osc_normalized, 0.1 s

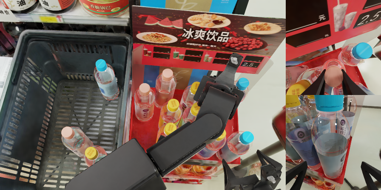R 378 -226 111, 94 1 -34, 1 -100 -1, 99. L 557 -200 203, 47 -41 -78, -65 -76 0, 28. Camera 309 70 870, 39 -10 -92, -24 -97 0

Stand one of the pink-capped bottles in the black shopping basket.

[0.000, 0.000, 0.000, 0.000, 0.000, 0.000, -0.98, -0.002, -0.001, 0.016, 0.000, 0.000, 0.000, 1.00]
